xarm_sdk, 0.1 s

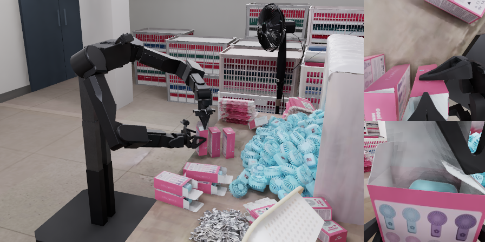R 453 90 110, 75 66 -2, 66 -75 -1, 78. L 479 63 176, 12 -19 -97, -85 -53 0, 0. Camera 978 -1671 866, -32 88 -34, 94 34 0
right.set_servo_cartesian([452.9, 89.8, 110.1, -159.6, -89.0, 20.7])
right.set_gripper_position(666)
left.set_servo_cartesian([478.7, 63.3, 175.6, 180.0, -13.3, -58.1])
left.set_gripper_position(0)

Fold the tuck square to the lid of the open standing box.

right.set_servo_cartesian([452.6, 90.1, 110.2, -158.2, -89.0, 19.5])
right.set_gripper_position(644)
left.set_servo_cartesian([466.6, 75.0, 167.4, 179.4, -13.7, -58.2])
